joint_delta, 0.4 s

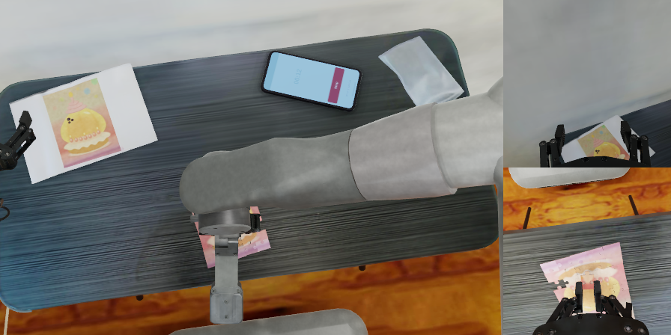R joints 99 6 -121 -96 7 0 59, 318 37 32, 1 -1 -100, 6 100 -1, 14. L joints 4 12 -30 -126 0 49 -48, 460 317 233, 93 -25 -28, -27 -96 -1, 70. Camera 144 27 964, 28 -3 -96, -12 -99 0

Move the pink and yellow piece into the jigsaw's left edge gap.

R432536576487684931466496
